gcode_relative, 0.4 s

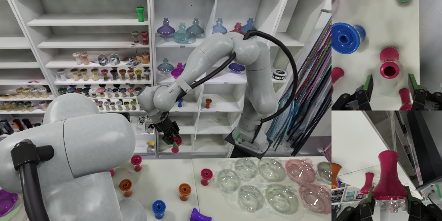R 209 -51 347, -56 -19 -81, 36 -93 -2, 55. L 404 291 328, 0 0 -100, 62 -78 0, 68. Camera -206 473 1136, 53 -55 -65, -72 -69 0

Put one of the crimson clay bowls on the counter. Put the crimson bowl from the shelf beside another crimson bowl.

T1 G91 G1 X-16.9 Y27.0 Z-4.7 A-0.2 B0.6 C-3.2 S14.8
T2 G91 G1 X0.0 Y0.0 Z0.0 A0.0 B0.0 C0.0 S67.9
